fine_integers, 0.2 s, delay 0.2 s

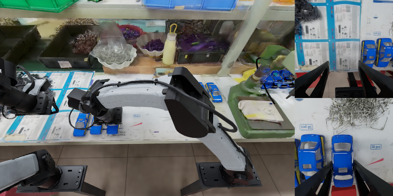R 216 125 33, 34 -1 -94, 1 -100 2, 51. L 217 371 104, 33 -2 -94, 0 -100 2, 69. Camera -92 -7 552, 63 -3 -77, -2 -100 2
21583,12462,3320,30779,197,5474,5137,21688,37108,10435,30784,105,5302,6941

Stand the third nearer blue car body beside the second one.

21659,12342,3064,30788,147,5618,2634,21705,37100,10436,30782,96,5315,6998
